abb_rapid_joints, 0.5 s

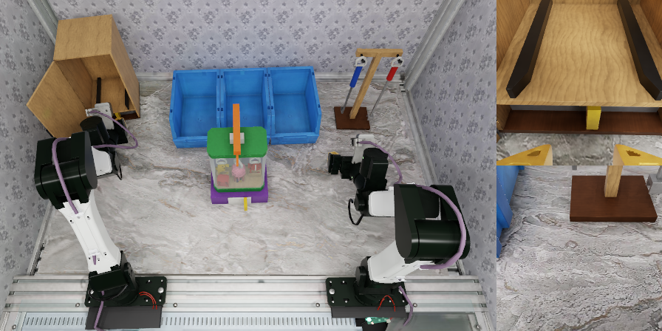R joints -2 90 22 39 -1 -1, 377 -311 68, 87 0 -49, 0 -100 1, 94. L joints 14 121 52 46 4 1, 507 429 55, 91 18 -38, 19 -98 0, 31. Camera -153 -5 943, 49 0 -87, 0 -100 0
T_ROB_R: MoveAbsJ [-1.9,89.5,22.1,38.7,-1.3,-1.1], vmax, fine, tool0;
T_ROB_R: g_MoveTo 94.0;
T_ROB_L: MoveAbsJ [13.8,120.9,52.3,46.3,3.9,1.2], vmax, fine, tool0;
T_ROB_L: g_MoveTo 31.5;

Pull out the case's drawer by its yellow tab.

T_ROB_L: MoveAbsJ [13.2,123.0,54.0,45.3,4.4,1.6], vmax, fine, tool0;
T_ROB_L: g_MoveTo 32.0;
